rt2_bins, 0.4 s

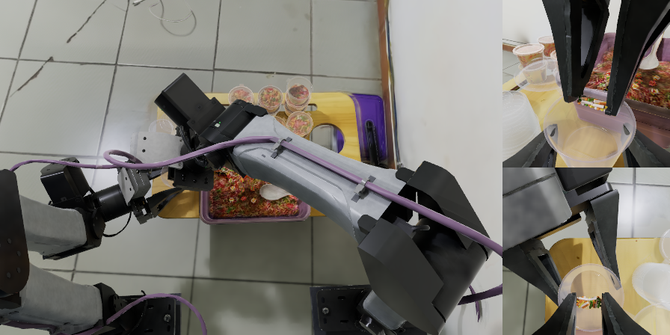R 250 119 116, 0 53 -85, 100 -3 -1, 17. L 249 130 75, 40 -91 -15, -92 -40 1, 44. Camera 60 1 727, 30 -3 -95, -4 -100 2

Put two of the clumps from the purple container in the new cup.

0 128 128 127 128 128 128 214 128 128 128 128 128 128 133
